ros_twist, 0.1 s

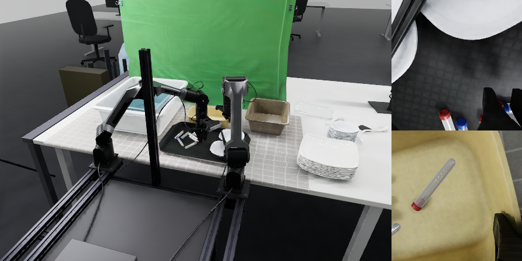R 446 -191 57, 33 -1 -94, -18 -98 -6, 8. L 241 -96 39, 0 -3 -100, -82 57 -2, 20. Camera -906 -398 774, 83 24 -50, 28 -96 0

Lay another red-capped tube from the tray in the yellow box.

right_twist: {linear: {x: 0.000, y: 0.000, z: 0.000}, angular: {x: 0.00, y: 0.00, z: 0.00}}
right_gripper: {position: 0.002}
left_twist: {linear: {x: 0.011, y: 0.023, z: -0.038}, angular: {x: 0.05, y: 0.05, z: 0.02}}
left_gripper: {position: 0.021}
